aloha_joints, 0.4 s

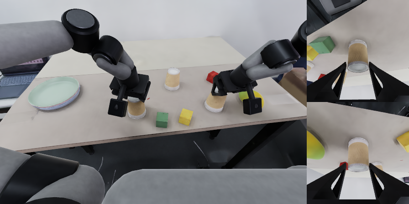R joints 44 114 86 -130 -14 -58 -53, 432 -183 81, 41 11 -91, -25 97 0, 60. L joints 41 126 87 -131 6 -52 -65, 401 124 80, 25 -7 -97, 26 97 0, 60. Torso joints 471. Base. Camera 65 61 406, 70 0 -72, 0 -100 0
[0.723, 2.198, 1.518, -2.280, 0.103, -0.906, -1.126, 0.67, 0.760, 1.984, 1.502, -2.276, -0.253, -1.013, -0.922, 0.67, 0.471, 0.000, 0.000, 0.000]

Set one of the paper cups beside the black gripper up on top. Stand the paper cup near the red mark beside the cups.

[0.729, 2.198, 1.518, -2.284, 0.076, -0.894, -1.113, 0.62, 0.731, 1.977, 1.449, -2.306, -0.291, -0.989, -0.898, 0.61, 0.471, 0.000, 0.000, 0.000]
